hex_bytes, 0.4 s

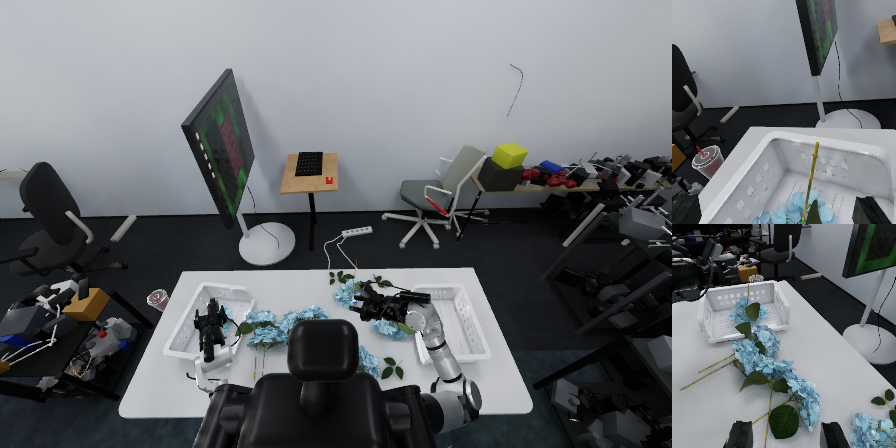R 61 938 501, -85 38 37, 40 0 92, 39. L -558 1079 545, -43 21 88, 89 30 36, 87. Camera 1366, -1 71 70, 100 1 0

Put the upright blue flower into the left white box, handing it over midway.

done
